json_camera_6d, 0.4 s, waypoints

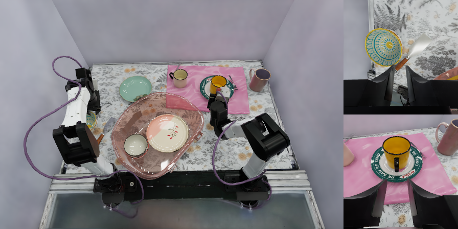R 242 -84 1028, 21 -76 61, 98 17 -13, 42. L -384 -13 952, -25 24 94, 96 -9 28, 24. Camera 952, -3 -51 -86
{"right": {"position": [0.242, -0.084, 1.028], "rotation": [0.001, -0.627, -0.779, 0.977, 0.167, -0.133], "gripper": 0.042}, "left": {"position": [-0.384, -0.013, 0.952], "rotation": [-0.150, -0.967, 0.207, 0.957, -0.089, 0.276], "gripper": 0.024}}

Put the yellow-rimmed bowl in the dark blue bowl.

{"right": {"position": [0.242, -0.083, 1.028], "rotation": [0.001, -0.627, -0.779, 0.977, 0.168, -0.134], "gripper": 0.042}, "left": {"position": [-0.386, -0.019, 0.974], "rotation": [-0.120, -0.980, 0.157, 0.968, -0.081, 0.237], "gripper": 0.024}}
